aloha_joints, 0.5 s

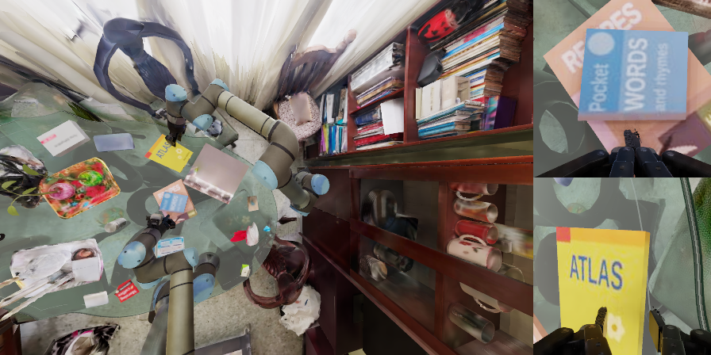R joints 114 -38 60 -107 -57 172, 673 73 45, -21 50 -84, 32 -77 -54, 45. L joints 73 -99 143 -143 -94 -155, 371 361 64, 11 -13 -98, -77 -64 0, 0. Camera 367 -52 996, -17 -16 -97, -59 -77 23
[1.276, -1.727, 2.489, -2.497, -1.643, -2.698, 0.00, 1.993, -0.660, 1.040, -1.872, -1.000, 3.010, 0.51]

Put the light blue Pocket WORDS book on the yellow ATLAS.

[1.276, -1.727, 2.489, -2.497, -1.643, -2.698, 0.00, 2.027, -0.697, 0.996, -1.828, -1.114, 3.056, 0.00]
